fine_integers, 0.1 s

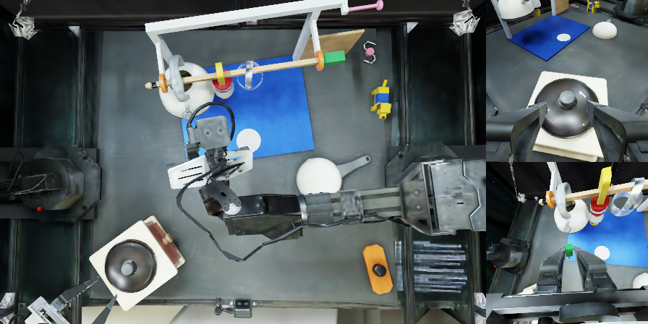R 84 84 225, 64 36 -68, 23 -93 -28, 14. L -221 285 185, 62 -60 -51, -70 -71 -1, 46. Camera 3 -10 870, 6 1 -100, 0 -100 -1
8398,8442,22537,-25896,-1611,-10212,1422,-22073,28455,18476,22710,-9311,12893,4590

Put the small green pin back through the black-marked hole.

10012,10610,25478,-24514,-2903,-12527,0,-22060,28430,18461,22698,-9305,12890,4690
